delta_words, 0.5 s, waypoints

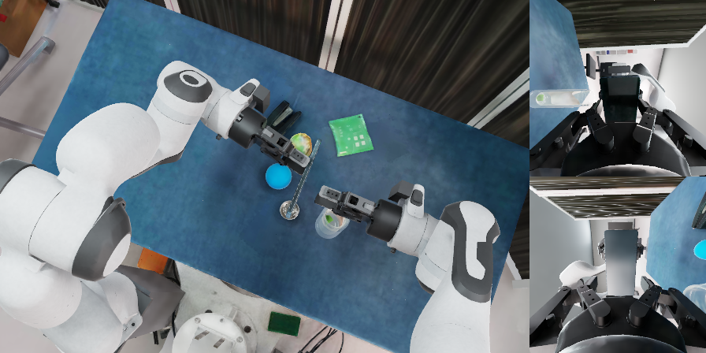R 102 1173 190, -93 -2 37, -2 100 0, 85. L 64 1176 252, 82 1 -57, 1 -100 -1, 69. Camera 1473, -1 98 19, 100 1 0

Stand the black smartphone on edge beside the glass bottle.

R left 30 down 3 away 13 tipnear 1 ccw 1 tipright 2 L right 2 away 2 tipaway 0 close 40
